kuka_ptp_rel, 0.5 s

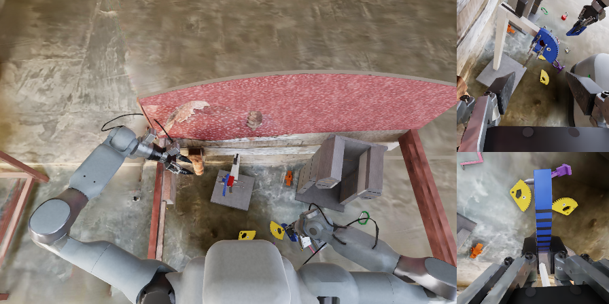R joints -27 0 -41 138 -80 46 -30, 226 -239 287, 12 20 -97, -47 87 12, 10. L joints 124 31 -75 -85 -76 19 71, 448 180 498, -13 -75 -64, -91 -17 39, 64. Camera 53 30 1549, 40 -1 -91, -1 -100 0

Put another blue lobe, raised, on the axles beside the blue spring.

R: PTP_REL {A1 8.60, A2 10.51, A3 6.27, A4 1.68, A5 33.33, A6 -7.80, A7 -21.70}
R: GRIP(0.0)
L: GRIP(64.6)
